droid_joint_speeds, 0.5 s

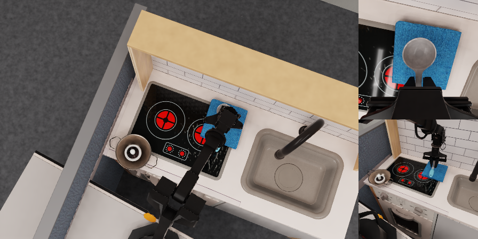R joints -2 28 3 6 59 -22, 377 -5 56, 0 1 -100, 31 -95 -1, 10. Camera 116 -15 1270, 18 9 -98, 47 -88 0

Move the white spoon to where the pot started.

[0.16, 0.04, -0.06, 0.00, 0.07, -0.23, 1.00]
